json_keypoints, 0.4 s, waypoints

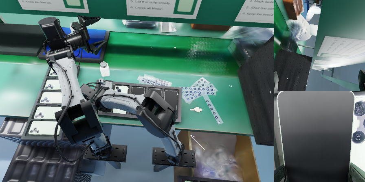R 259 195 81, 56 5 -83, -3 -100 -7, 70. L 398 195 403, 67 -74 -6, 20 10 97, 97. Camera -126 16 832, 51 2 -86, 7 -100 1
{"right": {"points": [192.0, 189.5, 180.2, 260.0, 240.0, 83.9, 257.4, 149.9, 77.3]}, "left": {"points": [317.8, 283.5, 410.8, 410.3, 201.1, 460.4, 386.7, 189.0, 346.5]}}

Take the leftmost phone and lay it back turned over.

{"right": {"points": [195.1, 201.6, 175.7, 266.1, 243.2, 79.7, 264.2, 164.1, 76.7]}, "left": {"points": [317.7, 283.6, 410.9, 410.3, 201.2, 460.9, 386.6, 189.0, 346.2]}}
